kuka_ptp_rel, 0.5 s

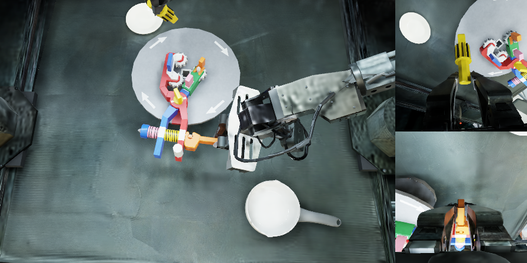R joints 11 0 23 -8 47 -157, -60 -58 127, 4 34 -94, -99 11 0, 9. L joints 25 23 -32 -1 104 -11, 181 73 233, -6 6 -100, -82 -58 1, 18. Camera -263 -23 776, 33 1 -95, 2 -100 0

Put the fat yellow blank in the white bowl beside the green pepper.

R: PTP_REL {A1 -0.03, A2 -0.36, A3 -0.12, A4 0.09, A5 0.40, A6 -0.14}
R: GRIP(29.7)
L: PTP_REL {A1 7.58, A2 -3.04, A3 6.19, A4 -8.95, A5 -4.41, A6 9.94}
L: GRIP(0.0)
